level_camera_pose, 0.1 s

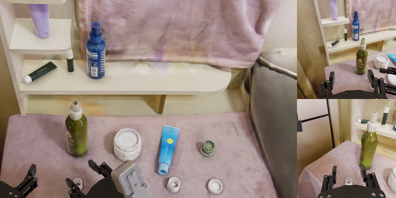R -61 725 381, -72 16 68, 69 -1 73, 50. L -181 635 344, 24 17 96, 97 0 -24, 70. Camera 809, 7 78 63, 100 -9 0
R485681345428516568569499573050 L455659336524517596597500476070

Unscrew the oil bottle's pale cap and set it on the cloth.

done
